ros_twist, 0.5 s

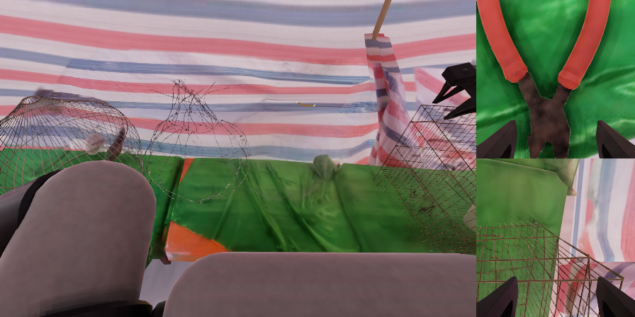R 515 -482 466, 26 19 -95, 96 5 28, 53. L 353 503 35, 42 -19 -89, -41 -91 0, 54. Base. Camera 64 62 735, 69 0 -72, 0 -100 1

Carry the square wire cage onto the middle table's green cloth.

right_twist: {linear: {x: 0.000, y: 0.000, z: 0.000}, angular: {x: 0.00, y: 0.00, z: 0.00}}
right_gripper: {position: 0.053}
left_twist: {linear: {x: -0.044, y: -0.080, z: 0.082}, angular: {x: -0.03, y: -0.03, z: -0.10}}
left_gripper: {position: 0.054}
cmd_vel: {linear: {x: 0.000, y: 0.000}, angular: {z: 0.000}}
